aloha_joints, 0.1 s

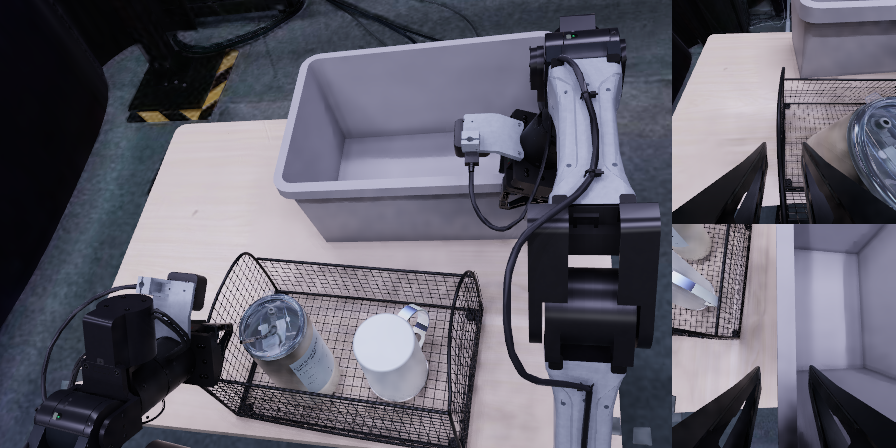R joints 1 118 111 -79 -28 -92, 411 -149 166, 7 47 -88, 99 4 10, 51. L joints -6 24 30 -48 -2 -2, 194 216 151, 74 -4 -67, -5 -100 0, 37. Camera -123 -201 868, 53 31 -79, 17 -95 -25
[-0.100, 0.411, 0.518, -0.843, -0.038, -0.040, 0.37, 0.009, 2.055, 1.939, -1.373, -0.491, -1.612, 0.52]

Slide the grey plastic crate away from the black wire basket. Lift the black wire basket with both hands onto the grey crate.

[-0.100, 0.411, 0.518, -0.843, -0.038, -0.040, 0.37, 0.006, 2.054, 1.924, -1.362, -0.490, -1.607, 0.51]
